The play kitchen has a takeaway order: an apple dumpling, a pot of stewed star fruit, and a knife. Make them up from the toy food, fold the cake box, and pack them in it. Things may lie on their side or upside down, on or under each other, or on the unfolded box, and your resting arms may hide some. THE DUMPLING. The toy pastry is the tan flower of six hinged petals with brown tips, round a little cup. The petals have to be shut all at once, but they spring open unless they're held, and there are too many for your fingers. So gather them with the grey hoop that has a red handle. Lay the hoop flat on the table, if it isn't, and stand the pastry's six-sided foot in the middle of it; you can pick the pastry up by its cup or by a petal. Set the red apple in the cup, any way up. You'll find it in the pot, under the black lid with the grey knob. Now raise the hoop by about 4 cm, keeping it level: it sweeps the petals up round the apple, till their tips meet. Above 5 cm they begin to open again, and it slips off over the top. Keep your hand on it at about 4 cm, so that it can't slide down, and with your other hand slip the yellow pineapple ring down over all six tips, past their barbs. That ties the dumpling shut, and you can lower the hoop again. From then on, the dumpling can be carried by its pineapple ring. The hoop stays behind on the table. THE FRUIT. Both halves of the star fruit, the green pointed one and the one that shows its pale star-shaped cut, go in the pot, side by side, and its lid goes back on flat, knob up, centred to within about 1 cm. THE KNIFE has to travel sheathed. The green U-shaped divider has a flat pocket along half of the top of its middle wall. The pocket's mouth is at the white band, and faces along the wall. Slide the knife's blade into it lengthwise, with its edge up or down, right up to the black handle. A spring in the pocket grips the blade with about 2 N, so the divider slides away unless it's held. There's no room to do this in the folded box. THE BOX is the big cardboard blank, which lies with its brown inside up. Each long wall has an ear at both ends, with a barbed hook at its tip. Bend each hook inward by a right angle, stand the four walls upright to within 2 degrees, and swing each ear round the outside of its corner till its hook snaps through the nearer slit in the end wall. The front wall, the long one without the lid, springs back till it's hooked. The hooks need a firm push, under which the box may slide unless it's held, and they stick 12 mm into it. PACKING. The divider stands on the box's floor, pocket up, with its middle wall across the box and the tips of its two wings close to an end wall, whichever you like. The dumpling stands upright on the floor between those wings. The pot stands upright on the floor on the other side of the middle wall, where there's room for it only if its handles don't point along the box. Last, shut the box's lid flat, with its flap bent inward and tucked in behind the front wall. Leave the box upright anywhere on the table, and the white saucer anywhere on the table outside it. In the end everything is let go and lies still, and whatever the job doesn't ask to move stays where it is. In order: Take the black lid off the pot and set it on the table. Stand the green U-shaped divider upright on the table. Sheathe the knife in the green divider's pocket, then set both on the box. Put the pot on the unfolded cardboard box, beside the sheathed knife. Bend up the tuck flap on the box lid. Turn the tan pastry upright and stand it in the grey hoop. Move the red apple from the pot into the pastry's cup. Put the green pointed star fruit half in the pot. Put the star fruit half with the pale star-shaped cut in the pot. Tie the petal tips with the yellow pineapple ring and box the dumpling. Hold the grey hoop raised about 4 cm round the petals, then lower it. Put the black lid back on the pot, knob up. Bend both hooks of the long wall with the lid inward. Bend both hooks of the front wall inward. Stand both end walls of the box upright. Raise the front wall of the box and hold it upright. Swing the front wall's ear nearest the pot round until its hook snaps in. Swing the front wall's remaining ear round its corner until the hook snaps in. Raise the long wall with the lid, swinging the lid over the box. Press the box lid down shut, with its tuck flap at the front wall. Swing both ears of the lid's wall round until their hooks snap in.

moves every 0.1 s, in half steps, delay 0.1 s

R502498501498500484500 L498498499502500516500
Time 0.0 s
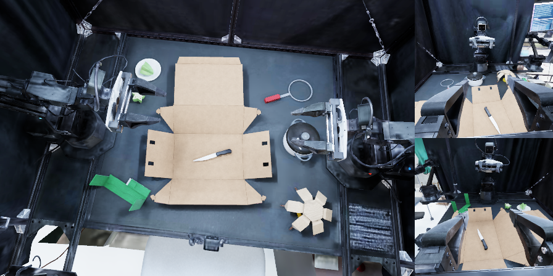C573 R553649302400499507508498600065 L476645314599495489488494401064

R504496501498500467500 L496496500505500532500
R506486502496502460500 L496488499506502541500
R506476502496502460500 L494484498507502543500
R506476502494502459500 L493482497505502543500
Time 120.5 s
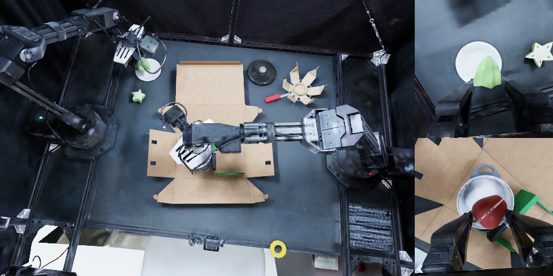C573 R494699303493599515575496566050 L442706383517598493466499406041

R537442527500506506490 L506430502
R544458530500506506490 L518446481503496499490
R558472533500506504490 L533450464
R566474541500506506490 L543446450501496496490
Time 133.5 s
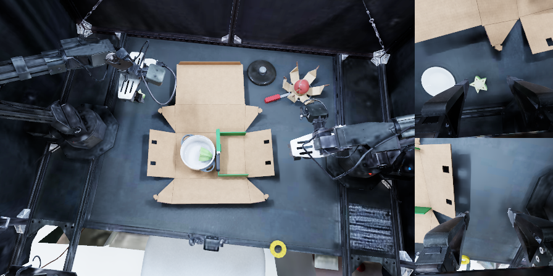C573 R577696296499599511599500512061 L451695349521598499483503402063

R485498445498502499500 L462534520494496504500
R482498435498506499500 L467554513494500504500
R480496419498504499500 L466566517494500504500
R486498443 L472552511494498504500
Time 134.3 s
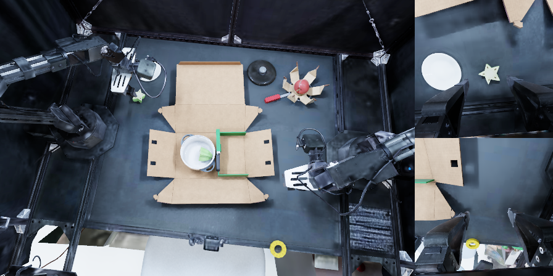C573 R571696274500600509600499506061 L444702357521598500483503401063

R486498441498502499500 L491516490494498504500
R483498433498504499500 L490516492494498504500
R482496418498504499500 L489516489494498504500
R489496440 L488516491494498504500
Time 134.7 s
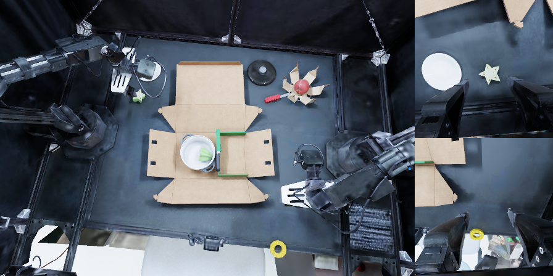C573 R569696263501600508600499502061 L444702357521598500483504402063

R489496440498502499500 L488516491494498504500
R484496431498506499500 L488514491494498504500
R482494418 L491514490494498504500
R488496442500502500500 L491514490494498504500
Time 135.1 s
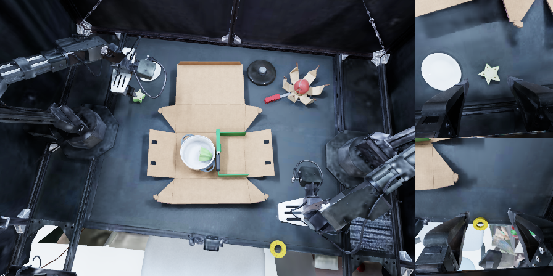C573 R566696252501600507600499499061 L443702357521598500483503402063

R487494439497502501500 L490514492494498504500
R484494431498504499500 L491514490494498504500
R484494419498504499500 L491514490494498504500
R491494441 L491514490494498504500
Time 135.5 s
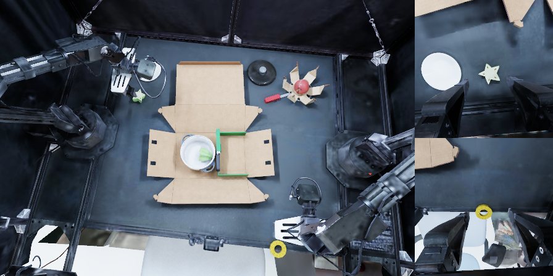C573 R563696239502600506600498495061 L443702357521598500483503401063

R492512448497504501500 L491514490494498504500
R489532446497506501500 L491514490492498503500
R488540442496506500500 L491514490492498503500
R493522458 L491514490494498504500
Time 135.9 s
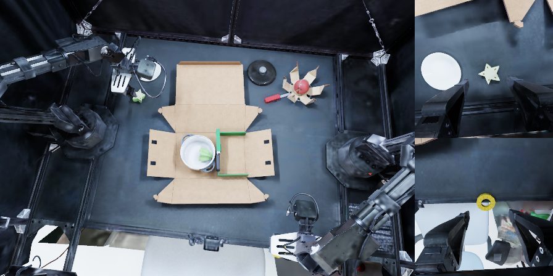C573 R561700232503600505600498492061 L443702357521598500484503401063

R496524477 L490514492494498504500
R498528489497502501500 L490514492494500504500
R501532492 L490514492494498504500
R504532500 L490514492494498504500
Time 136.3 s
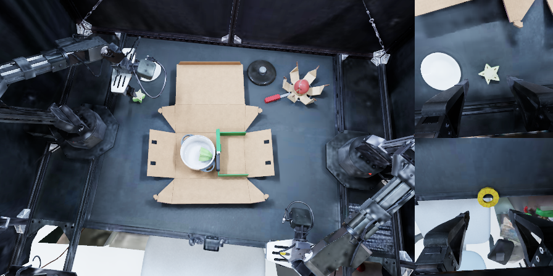C573 R560706228502600503599498490061 L443702357520598500483503401063

R506526502 L490514492494498504500
R506522502 L490514492494498504500
R504518500500502500500 L490514492494498504500
R504518500 L490514492494498504500
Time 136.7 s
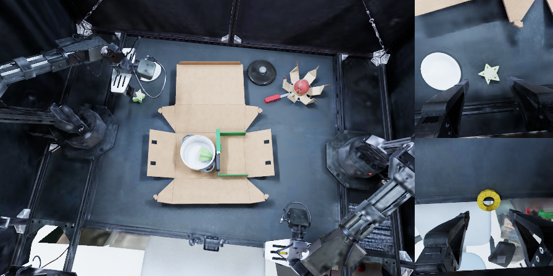C573 R560710227502600503599498490061 L443702357520598500483503401063

R506518500 L490514492494498504500
R506516502 L490514492494498504500
R506510500 L491514490494500504500
R504504501 L490514492494498504500
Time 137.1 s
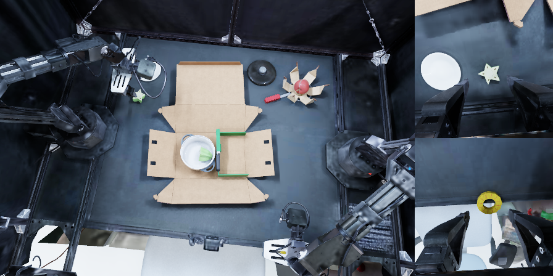C573 R560713227502600503599498489061 L443702357520598500483503401063

R504500501 L490514492494498504500
R506500502 L491514490494498504500
R506498500 L490514492494498504500
R506500502 L490514492494498504500
R506498500 L490514492494498504500
L490514492494498504500
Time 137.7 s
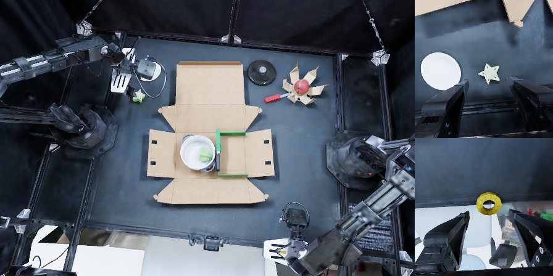C573 R560714227502600503599498489061 L443702357520598500483503401063

L490514492494498504500
L490514492494498504500
R503496499 L492512493495498502500
L492510493
R498496499 L492510493
L492510493
L494510493
L494510493
L494508493
L493510495
L493510495
L494510493
L493508495
L493508495
L493508495
L494508493
L494510493
L494510493
L494510493
L494508493
R501508498 L488538491
R501518496 L487566489
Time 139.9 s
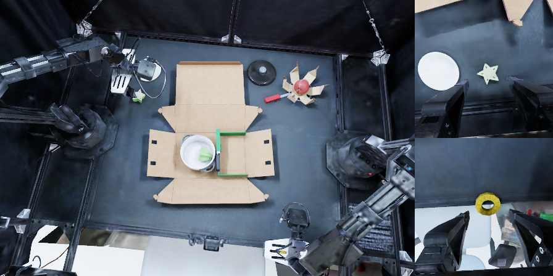C573 R561714227502600503599498489061 L443704356520598499484502401063

R504520495 L487566489
R506526496 L487556490
R508532497 L488546491
R510534497 L488540491
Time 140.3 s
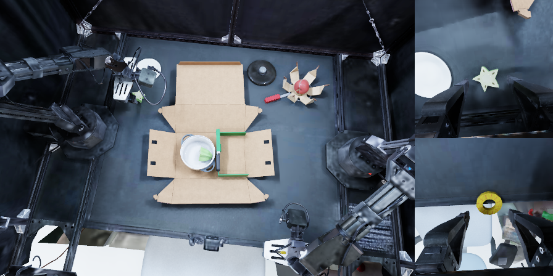C573 R560715227501600502599499489061 L441715355520598499484502401063

R510532497 L490534492
R509526499 L490526492
R509520499 L491520495
R508516501 L492514493
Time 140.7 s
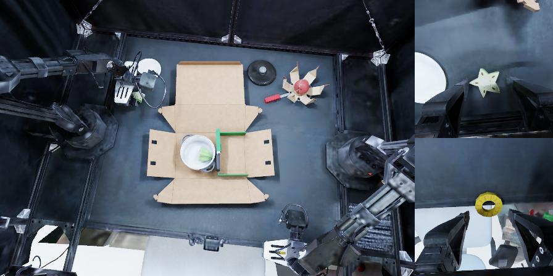C573 R561717226501600502599499489061 L441718355520598499484502401063

R508518501 L493510495
R506516500 L493508495497500503460
R506516500 L492506493497500503460
R508518501 L494506493497500501460
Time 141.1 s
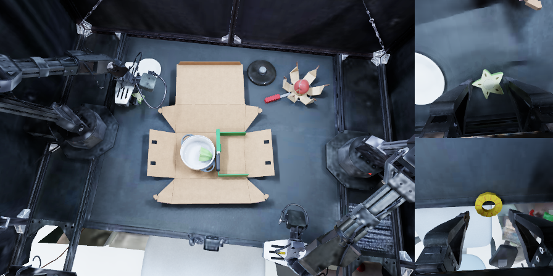C573 R561718226501600502599499489061 L441719354520598498484502401047

R506510500 L495504496497500501460
R504510500 L493504495497500501460
R504510501 L493504495497500501460
R504510501 L493504495
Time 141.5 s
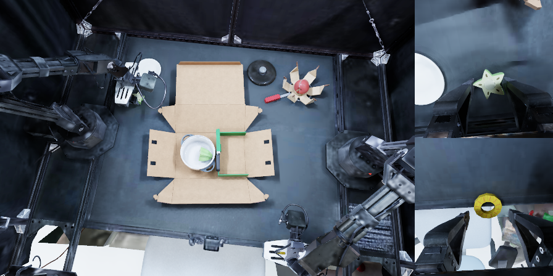C573 R561718226501600503599499489061 L441719354520598498484501401044

R504508500 L495504496
R504508500 L495504496
R504510501 L494504493
R504510501 L493474495
R504510501 L495444496
R506510502 L497422497
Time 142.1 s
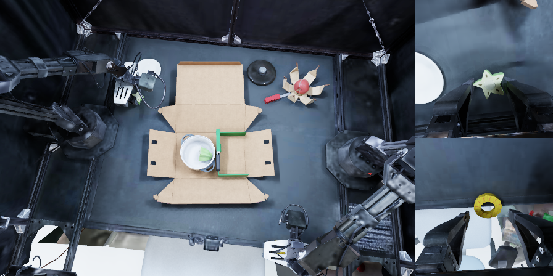C573 R561718226501600503599499489061 L440715353519598497483500401044

R504510501 L499444502
R502506501 L500444500
R504506500 L502432501
R503504499 L504416501500498500490
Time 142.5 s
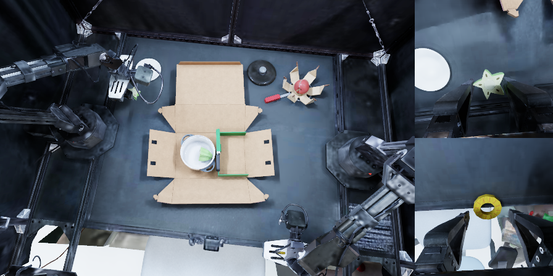C573 R561719226502600503599499489061 L440706353519598497484500401044

R503504499 L504442501
R503504499 L520452482
R503504499 L535454464500498500490
R503504499 L543450456
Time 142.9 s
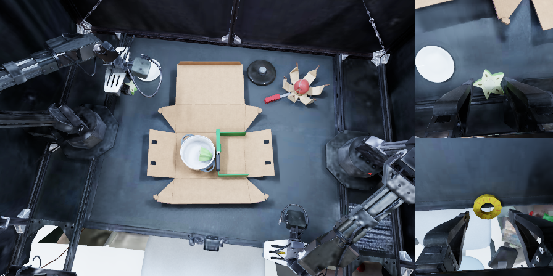C573 R561719226502600503599499489061 L442695351519598497487499401044

R503504499 L549468450
R503504499 L555482446
R502504501 L560492440501502498490
R503504499 L543494461
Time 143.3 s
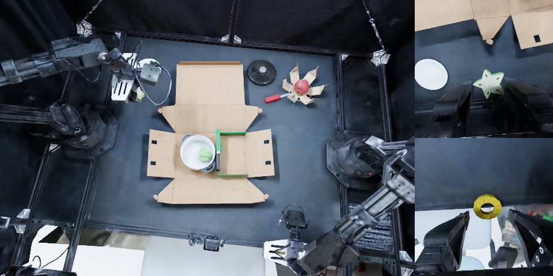C573 R561719226502600503599499489061 L451691341519598497487499401044

R501504498 L543496461
R503504499 L550498455
L560496440500500500490
L544496459
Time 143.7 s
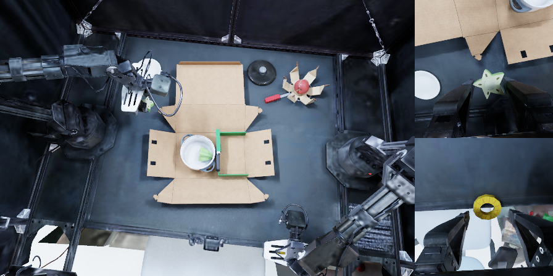C573 R561719226502600503599498489061 L457691334519598497488499401044

L545494462
L550496455
L562496440
L544494457
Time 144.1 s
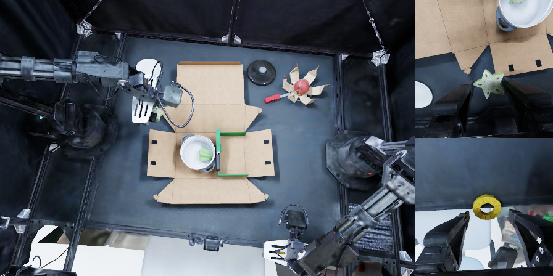C573 R561719226502600503599498489061 L466691324518598496489498401044

L544494459
L552494454501498498490
L560494440
L543494456
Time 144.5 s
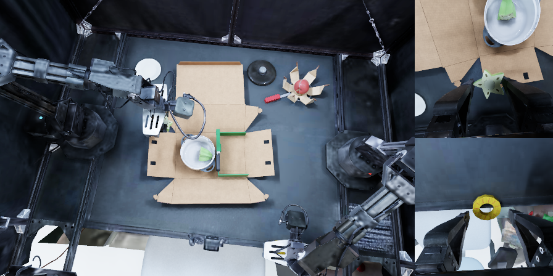C573 R562719226502600503599498489061 L473691318518598496490498401044

L544494459
L550494455
L553494447
L543494455501502498490
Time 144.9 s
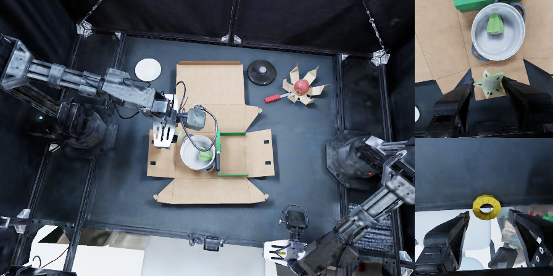C573 R562719226502600503599498489061 L480691310518598496490498401044

L536504469
L524514477
L520518482
L518514488
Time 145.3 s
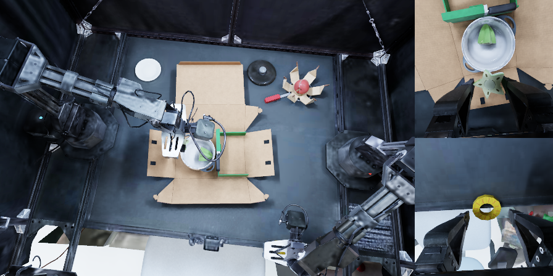C573 R562719226502600503599498489061 L485694304517598496490498401044

L516510487
L515506489
L511506487
L513506490
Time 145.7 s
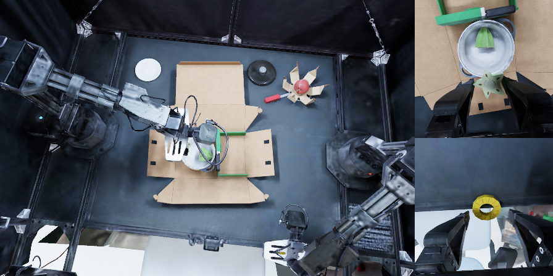C573 R562719226502600503599498489061 L487696303517598496490498401044

L513508490
L509502493
L507496494
L506494496
